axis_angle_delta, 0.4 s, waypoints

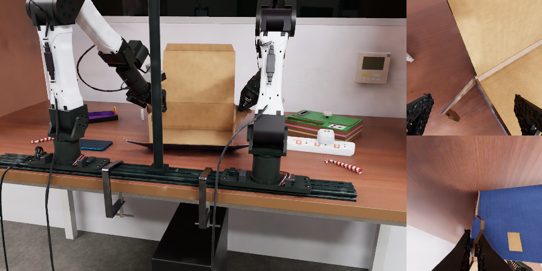R 422 -149 87, 15 53 -84, -99 15 -8, 4. L 367 146 89, 58 -27 -77, -43 -90 0, 86. Camera -749 -257 367, 93 19 -31, 20 -98 1

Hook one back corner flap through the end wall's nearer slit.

right gripper: 0.0
left position: -0.9 -2.3 0.0; rotation: -0.01 0.01 1.00 7.4; gripper: 8.7
